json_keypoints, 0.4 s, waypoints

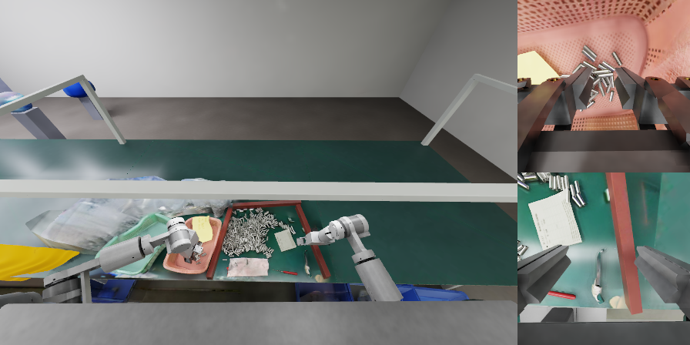R 483 -250 104, 30 0 -96, 1 -100 0, 74. L 448 319 60, 8 7 -99, -96 27 -5, 28. Base. Camera 103 0 966, 72 0 -70, 0 -100 -1
{"right": {"points": [447.4, -250.4, 218.3, 482.6, -203.0, 103.7, 483.1, -297.2, 103.6]}, "left": {"points": [439.3, 310.4, 179.1, 425.4, 325.4, 58.4, 471.5, 312.6, 61.0]}, "base": [0.0, 0.0, 0.000]}

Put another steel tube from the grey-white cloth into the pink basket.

{"right": {"points": [447.3, -250.5, 218.3, 482.6, -203.2, 103.7, 483.0, -297.4, 103.6]}, "left": {"points": [427.1, 301.9, 181.4, 418.9, 324.2, 61.1, 467.3, 310.4, 65.9]}}
